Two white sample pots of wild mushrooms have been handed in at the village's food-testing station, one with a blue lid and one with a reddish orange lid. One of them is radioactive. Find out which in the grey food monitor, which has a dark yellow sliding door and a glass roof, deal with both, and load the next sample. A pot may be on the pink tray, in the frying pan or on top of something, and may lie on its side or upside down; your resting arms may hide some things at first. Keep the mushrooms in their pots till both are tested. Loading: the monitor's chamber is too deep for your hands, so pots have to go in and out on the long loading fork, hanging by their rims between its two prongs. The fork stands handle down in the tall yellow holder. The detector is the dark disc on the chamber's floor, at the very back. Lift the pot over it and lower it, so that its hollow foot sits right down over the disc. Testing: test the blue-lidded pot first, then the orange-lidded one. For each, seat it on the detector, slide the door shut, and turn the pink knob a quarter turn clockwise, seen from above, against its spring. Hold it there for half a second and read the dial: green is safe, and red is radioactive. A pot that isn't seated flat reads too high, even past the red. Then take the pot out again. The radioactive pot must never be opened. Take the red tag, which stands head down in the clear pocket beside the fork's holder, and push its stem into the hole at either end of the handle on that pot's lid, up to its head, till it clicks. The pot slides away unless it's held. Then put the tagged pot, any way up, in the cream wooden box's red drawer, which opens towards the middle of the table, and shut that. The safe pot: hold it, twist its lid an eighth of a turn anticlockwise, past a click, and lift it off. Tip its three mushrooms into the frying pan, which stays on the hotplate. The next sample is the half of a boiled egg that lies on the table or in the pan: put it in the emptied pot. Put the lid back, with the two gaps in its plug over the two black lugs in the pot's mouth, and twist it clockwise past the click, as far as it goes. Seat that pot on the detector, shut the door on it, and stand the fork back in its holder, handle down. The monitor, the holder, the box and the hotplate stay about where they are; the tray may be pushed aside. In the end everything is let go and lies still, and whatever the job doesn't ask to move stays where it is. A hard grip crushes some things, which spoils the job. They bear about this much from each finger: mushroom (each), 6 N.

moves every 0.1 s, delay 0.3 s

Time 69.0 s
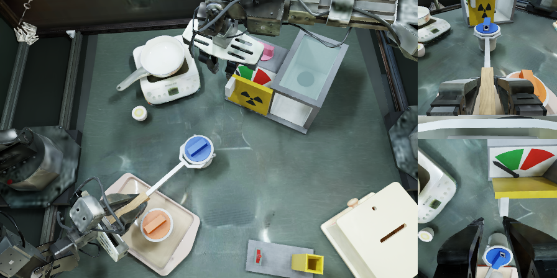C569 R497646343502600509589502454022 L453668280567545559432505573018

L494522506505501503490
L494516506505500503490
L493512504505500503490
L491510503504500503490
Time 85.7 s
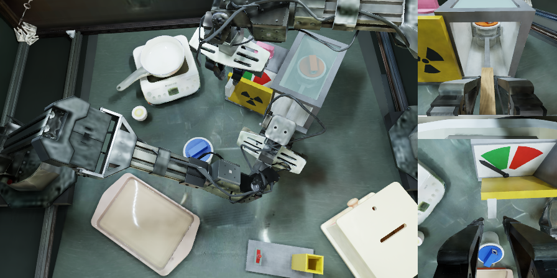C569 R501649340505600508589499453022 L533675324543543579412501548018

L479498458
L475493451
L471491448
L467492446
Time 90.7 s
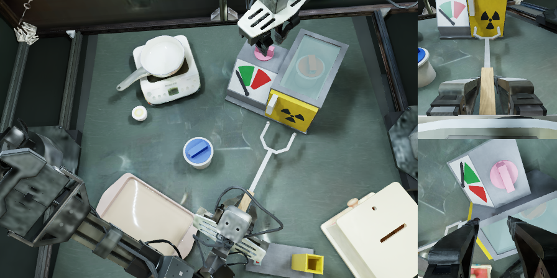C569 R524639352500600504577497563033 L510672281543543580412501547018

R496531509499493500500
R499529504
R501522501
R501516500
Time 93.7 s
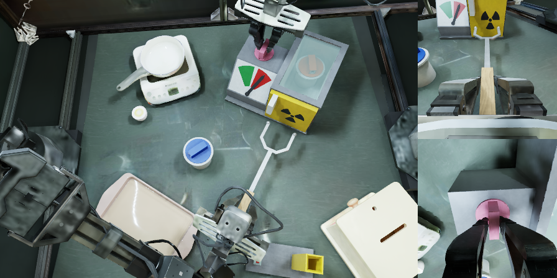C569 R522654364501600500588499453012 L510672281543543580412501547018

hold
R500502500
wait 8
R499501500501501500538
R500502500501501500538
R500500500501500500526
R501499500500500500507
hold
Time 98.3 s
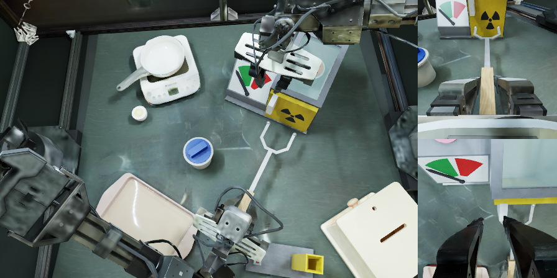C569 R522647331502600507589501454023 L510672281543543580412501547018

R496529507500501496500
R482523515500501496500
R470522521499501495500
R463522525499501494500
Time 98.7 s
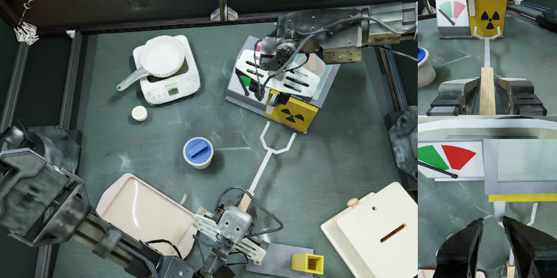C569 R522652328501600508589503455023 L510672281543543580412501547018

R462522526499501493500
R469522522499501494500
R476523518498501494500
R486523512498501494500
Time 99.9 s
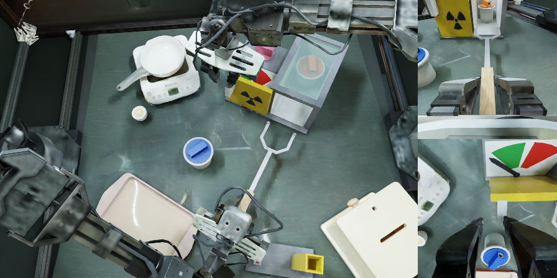C569 R498652341502600508589502454023 L510672281543543580412501547018

R501492500
R501496500
R501498499
R501498500
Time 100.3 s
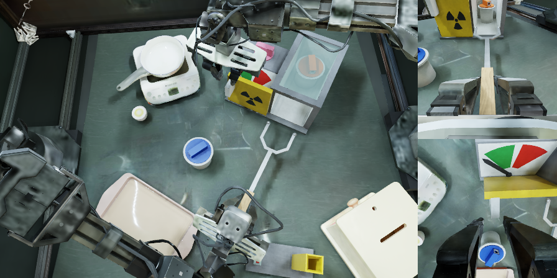C569 R500649340505600507589499454023 L510672281543543580412501547018

R501498500
hold
hold
hold
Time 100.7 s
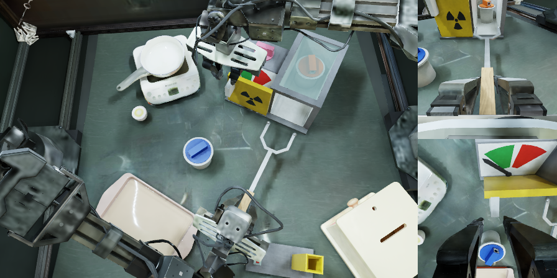C569 R500649340505600508589499454023 L510672281543543580412501547018

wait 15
L502500503
L504500506
L509500514500500501490
L513501525
L520501538
L524500546
L526500550
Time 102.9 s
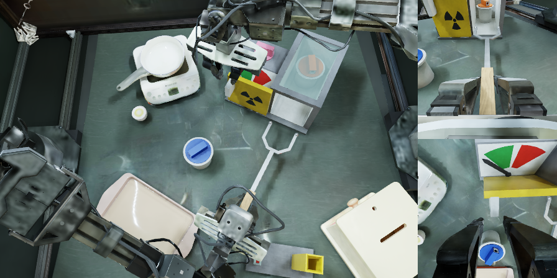C569 R500648340505600508589499454023 L511673282543543579412501548018

L527499552
L527499551
L527500548
L524501541
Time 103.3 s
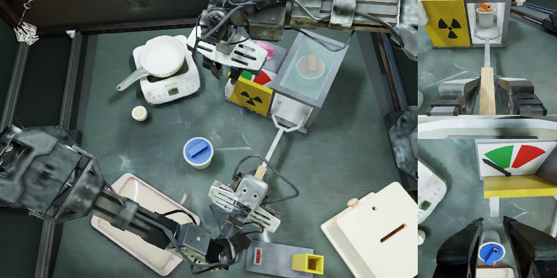C569 R500648340505600508589499454023 L518673296542544579412500547018

L521503534
L518502527
L516501523
L514501523
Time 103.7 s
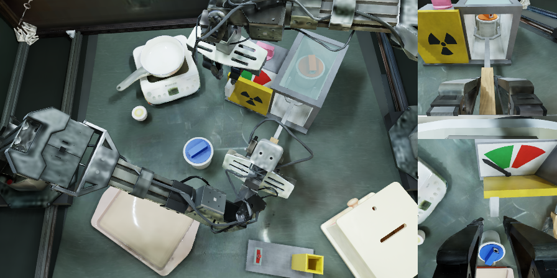C569 R500648340505600508589499454023 L525672311542544580412500547018

L514501523
L512501520
L510501517
L507501511
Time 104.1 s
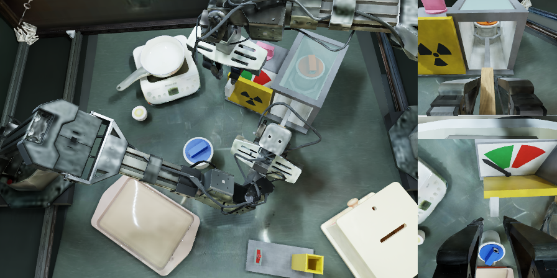C569 R500648340505600508589499454023 L530672319542544579412500547018

L506500505
L504499503
L503496503
L503490503
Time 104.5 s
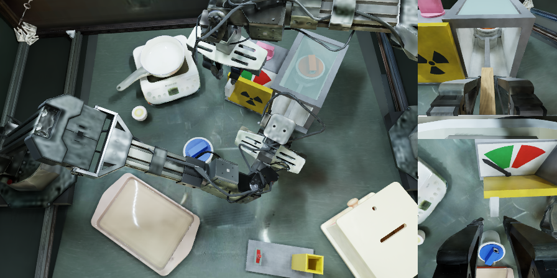C569 R500648340505600508589499454023 L532673324542544579412500547018

L503484503
L503479504
L504472504
R501498499500497501500 L504476504499499497490
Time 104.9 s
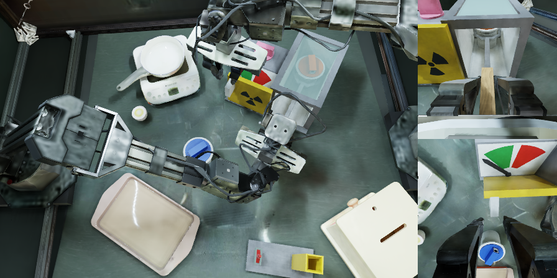C569 R500648340505600508589499454023 L532672324542544579412499547018

R503497497499495500500 L504481503499499497490
R510488490498481501525 L504485503500499497490
R517480483496467501525 L504486503
R522474478495457503514 L502486499500499497490
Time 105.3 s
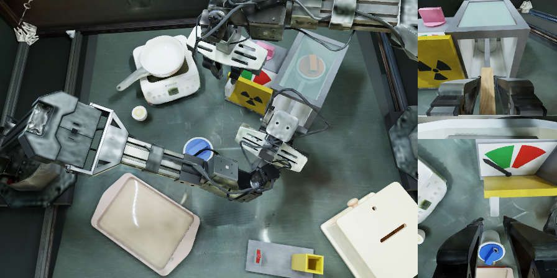C569 R500648340505600508589499454023 L532669324542544579412498548018

R526474474495452503500 L500487495
R527476473495450504500 L495489485
R527479473496450504500 L490492476
R526485471497449504500 L486496467
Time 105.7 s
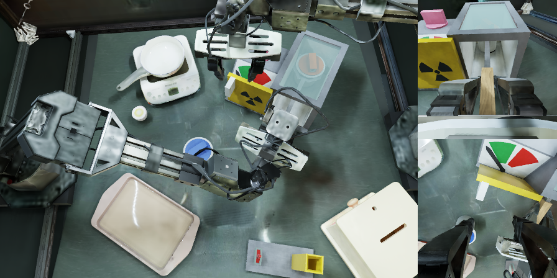C569 R506640335499600504600501497047 L532667324541544580412498547018

R526488471497450505500 L484499465
R526492470497449506500 L482501466
R525495470498449506500 L481503466
R525500470498449506500 L479502464
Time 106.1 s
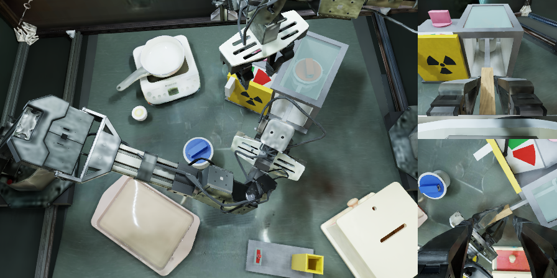C569 R514632328493600498586507551047 L529666319541543580411500546018

R525504470498449506500 L478501461
R525507469498450506500 L477499457
R525511469498450506500 L475499457
R525515468497449506500 L473499458500501501490
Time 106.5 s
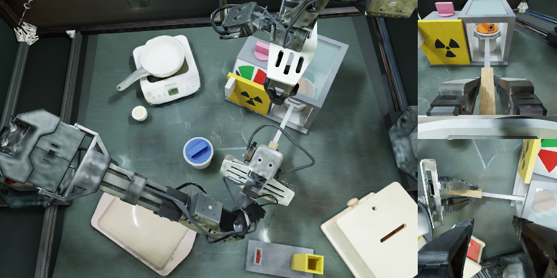C569 R524627320488599490535514593047 L524667306541543580411500546018

R526518469496449506500 L472499458500502500490
R526522469495449506500 L469500457500505500490
R526526469494450506500 L465500456500509500490
R527530468493450506500 L461500455500514501490
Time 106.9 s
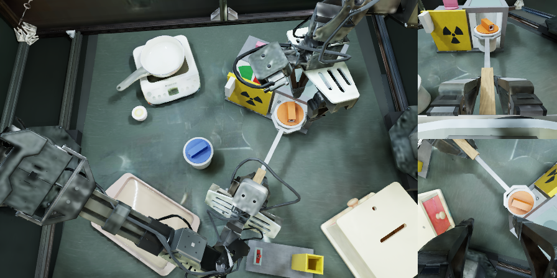C569 R535628310488597480462514591047 L515667289542543580412500547018

R528534468492450505500 L457501456501518501490
R528537468489450504500 L458502458501519500490
R529541468488451503500 L460504461501519500490
R530546467485452501500 L471509474501514501490
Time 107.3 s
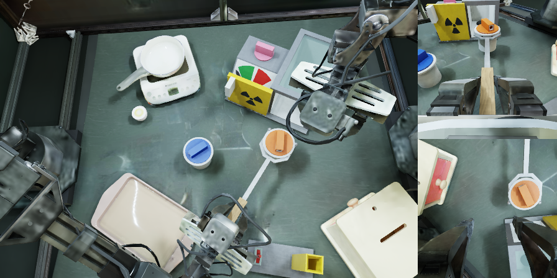C569 R545635302494595469413510548047 L504667274552544574418500557018

R530549467483453499500 L481513486501508501490
R530552468484461497500 L491516497501504501490
R529551468485468496500 L495519502
R524542474490481495500 L497523502
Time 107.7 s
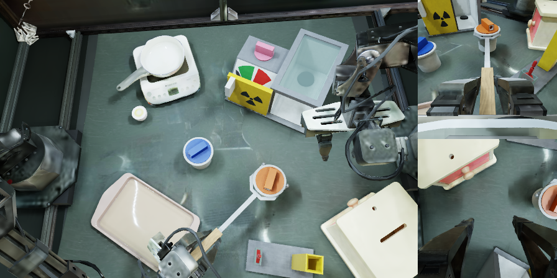C569 R554646293509590458401502484047 L492668260565544561431501573018

R519532480493490494500 L497527502503500501490
R513521488496496494500 L497528503503500502490
R510514492497499494500 L497526503503501502490
R509510495498500494500 L497521502503501502490
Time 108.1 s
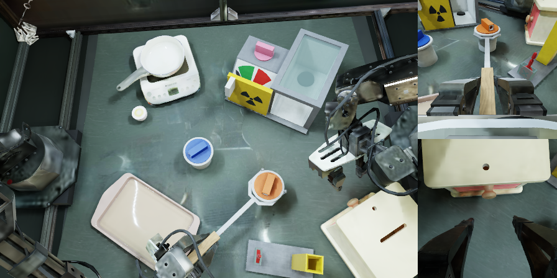C569 R561660284524584452413496451047 L491671259567544560432503574018

R509509495498500494500 L496515503503500502490
R509509495498500494500 L497511503
R508509495498500494500 L497510503
R508506497499500496500 L496510502
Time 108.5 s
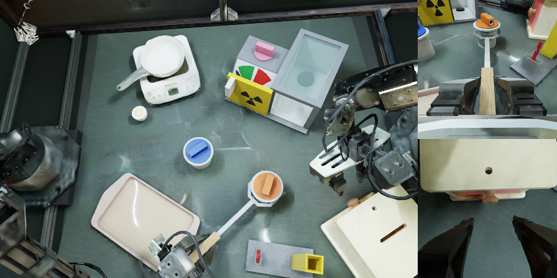C569 R561662283525584451414496449047 L491676259567544560433502574018

R504503498 L497509502
R502501499 L497507502
L498504502
L498502501
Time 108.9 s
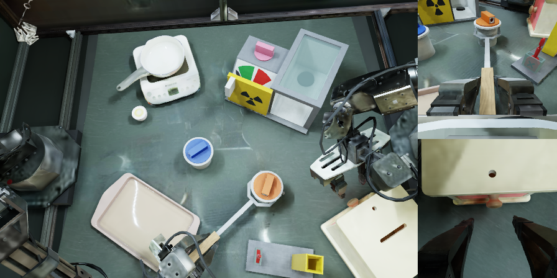C569 R563664282528582450414499449047 L491678260567544560433501574018

L499502501
hold
hold
hold
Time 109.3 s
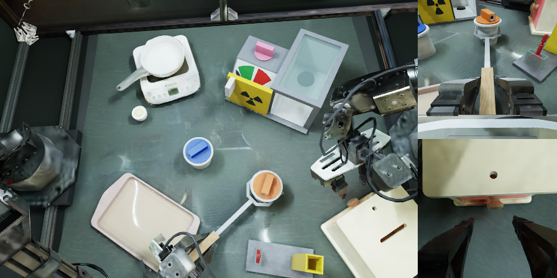C569 R564664282529582450414499449047 L491679260566543561432500574018

hold
R500500499
hold
L499500500
L488500490
L477501479
L468499470
L465498467499501501490
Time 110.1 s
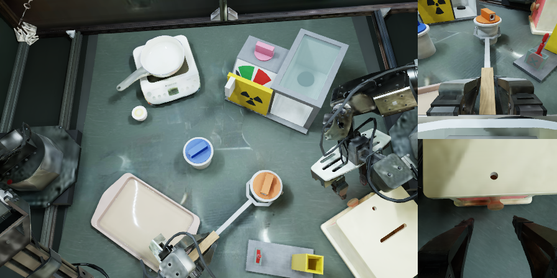C569 R564664282529582450414500449047 L490679260566544561432500573018

L470487468493502503490
L475477470488503505490
L482458475481506508490
L483449479476508511490
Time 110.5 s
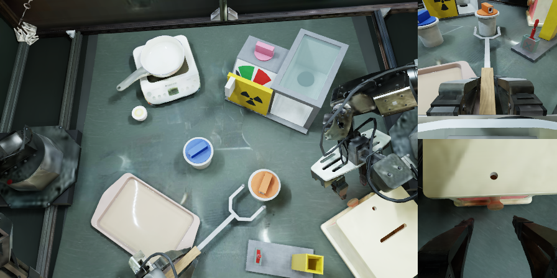C569 R564664282529582450414499449047 L479679251566545561433498574018

L485446484471511512490
L485447489469513513490
L487452499467516512490
L488457505466517511490
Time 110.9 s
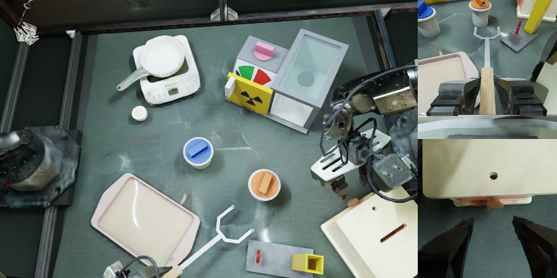C569 R564664282529582450414499449047 L472669243564560548437506577018

L489465514464517505490
L489472520463517500490
L490478528465513490490
L493481534466507482490
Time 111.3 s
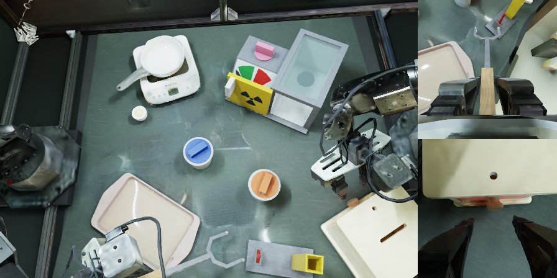C569 R564664282529582450414499449047 L465651242558582503452531582018

L494486540474501473490
L498488546479494467490
L498493536489495472490
L501498534499490479490
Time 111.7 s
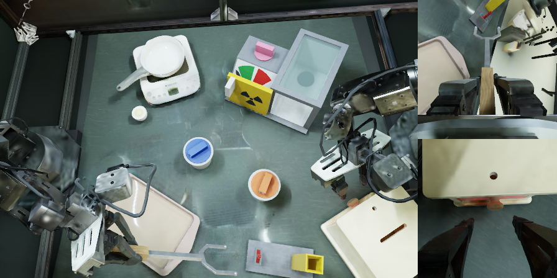C569 R564664282529582450414499449047 L460644253565567463472566570018

L503502524501490489490
L502507539504485485490
L502519556515480485490
L503527569524475487490
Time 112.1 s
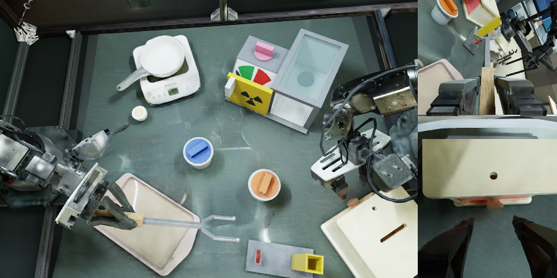C569 R564664282529582450414499449047 L458643265583541462491578562018

L504536569530475496490
L504540566533476503490
L505540559533478508490
L506540554533480511490
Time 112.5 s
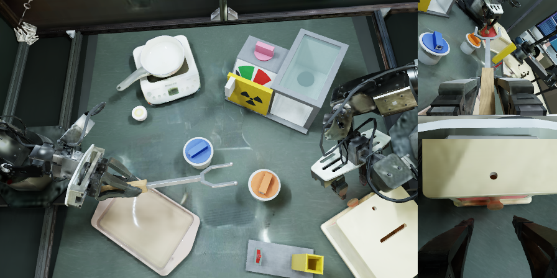C569 R564664282529582450414499449047 L458648281593532484489568572018

L506539548530482513490
L508536545528483512490
L505533536522487510490
L503530527517491507490
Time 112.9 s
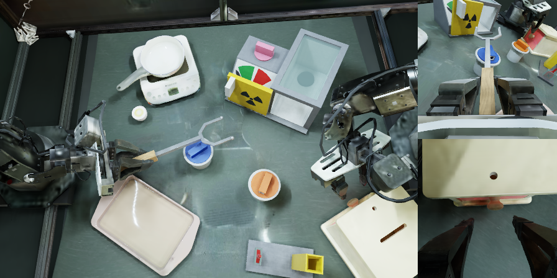C569 R564664282529582450414499449047 L458663301589540520465534587018

L502527517510494503490
L502524510505497500490
L502516505503499499490
L502508504503499498490
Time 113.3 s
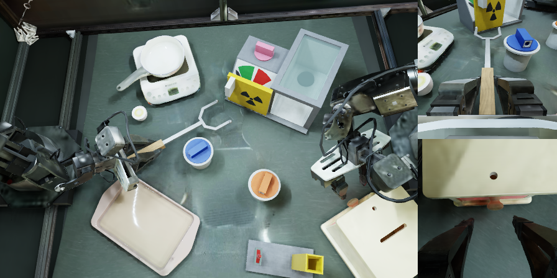C569 R564664282529582450414499449047 L458677313577545545449502586018

L501503505
L502500504
L502498503
L501498503
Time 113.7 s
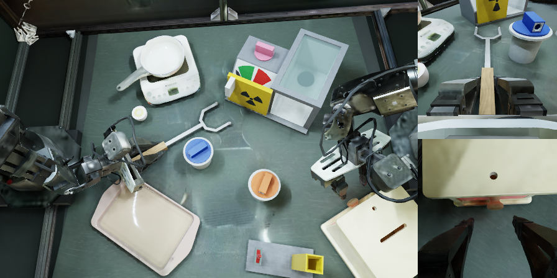C569 R564664282529582450414499449047 L459683314577544547448500585018

L501498503501499499522
L501498504501499499522
L500499503501499500516
L500499503
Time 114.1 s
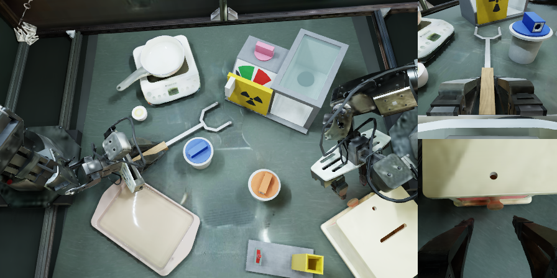C569 R564664282529582450414499449047 L459683314577544547448500585018

hold
hold
hold
L498491500
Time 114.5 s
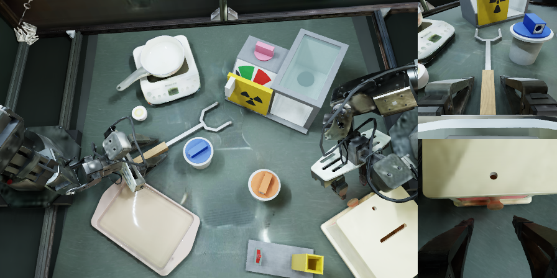C569 R564664282529582450414499449047 L459683315577543547447500585039

L496483499
L492472495500500499500
L488465494
L488470493
L488479494
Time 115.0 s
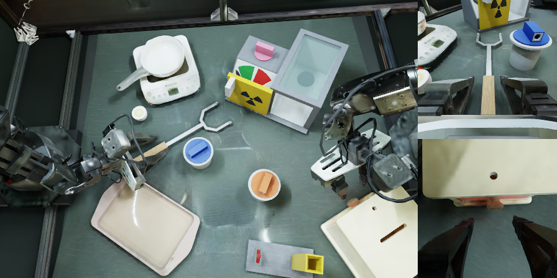C569 R564664282529582450414499449047 L459679315576542549446500584039

L491490497
L495498497
L497502499
L496502499
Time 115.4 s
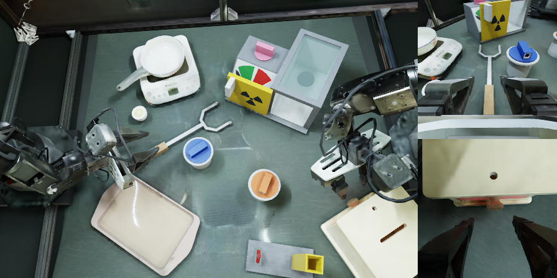C569 R564664282529582450414499449047 L456668313577541549446500584039

L497502499
L498502498
L499501499
L499501499
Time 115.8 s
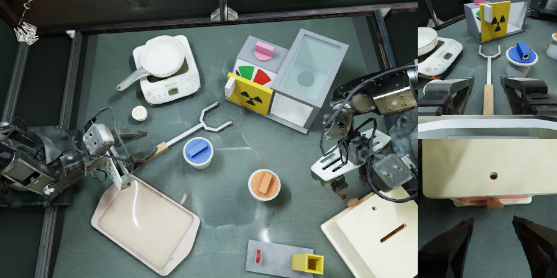C569 R564664282529582450414499449047 L456668313576541549445501584039

hold
hold
hold
hold
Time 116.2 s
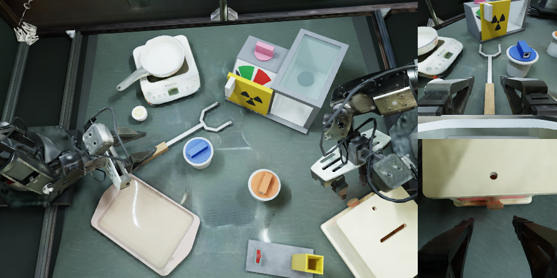C569 R564664282529582450414499449047 L455668313576542549446500584039

hold
R501504498
R501507495
R504514490501499500500
R506518487
R505517489
R505514492
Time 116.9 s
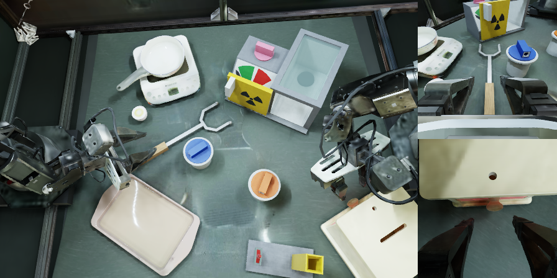C569 R564666281529582450414499449047 L455668313577542549446500584039

R503508496
R501504498
R501502499
R502502499
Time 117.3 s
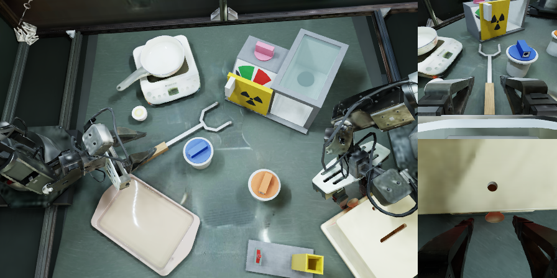C569 R565670278529582451414500449047 L455668313577542549446500584039

R502502499500500500472
R502501499500500500472
R500500499500500500483
hold
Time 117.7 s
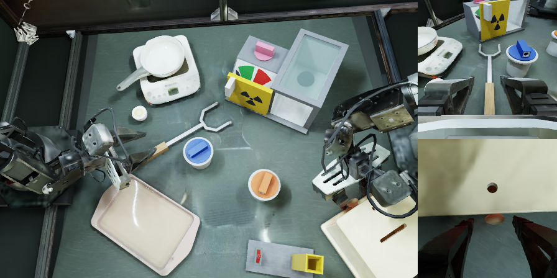C569 R565671278529582451414500449041 L455668313577542549446500584039

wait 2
R498500505500500500506
R496500509
R487500523
R480500535
R477499542
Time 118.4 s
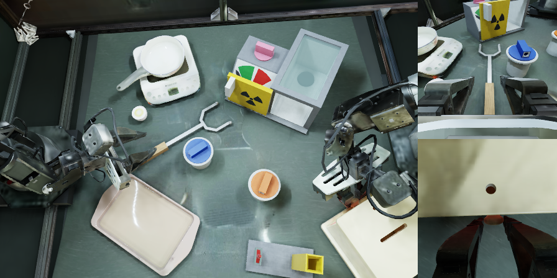C569 R565671277529582451414500449023 L455668313577542549446500584039

R476499543
R478499539
R480499536
R484499529
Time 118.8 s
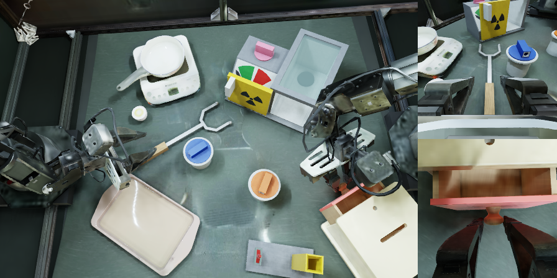C569 R560671287529582450414499449023 L455668313577542549446500584039

R487498523
R492499515
R495499509
R496499506502500501525
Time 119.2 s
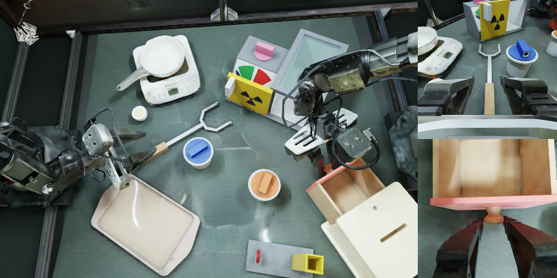C569 R554671297529581450414500449023 L455668313577542549446500584039

R496499507502500501525
R495498505501501501516
R495498504
R496498503
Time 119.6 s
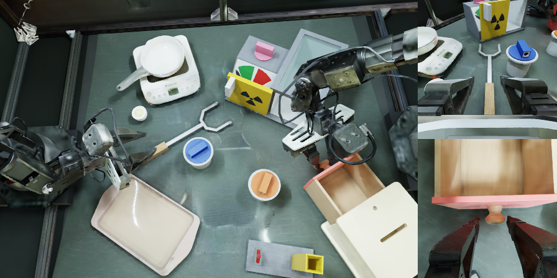C569 R553671299530582451415500448039 L455668313577542549446500584039

R498499502
hold
R491482506501501502500
R483466510502501504500
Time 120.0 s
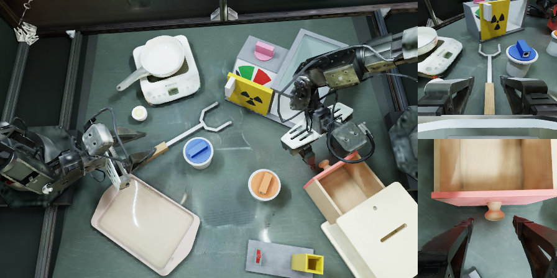C569 R552671300529582451415500448047 L455668313577542549446500584039

R477451504505501505500
R476444495507502505500
R474449474510502505481
R471456457512502505481
